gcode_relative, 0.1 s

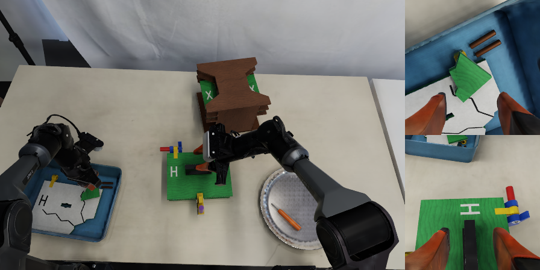R 298 -11 176, 1 74 -68, 100 2 4, 40. L 257 317 84, -16 -3 -99, -51 -85 11, 43. Camera 7 -12 878, 46 -1 -89, 3 -100 2

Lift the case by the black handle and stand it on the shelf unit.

T1 G91 G1 X0.9 Y-2.5 Z-4.3 A-0.1 B0.4 C0.6 S40.5
T2 G91 G1 X0.0 Y0.0 Z0.0 A0.0 B0.0 C0.0 S44.2
